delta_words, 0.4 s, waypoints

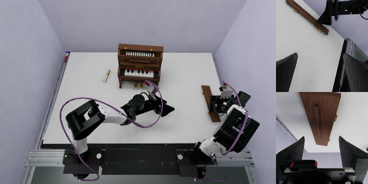R 487 916 449, -5 71 70, -100 -1 -5, 82. L 173 800 398, 93 4 37, 33 -56 -76, 81. Camera 971, 1 86 51, 100 -1 0

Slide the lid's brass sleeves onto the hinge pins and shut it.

R right 1 down 24 away 11 tipaway 0 open 1 L right 0 open 1
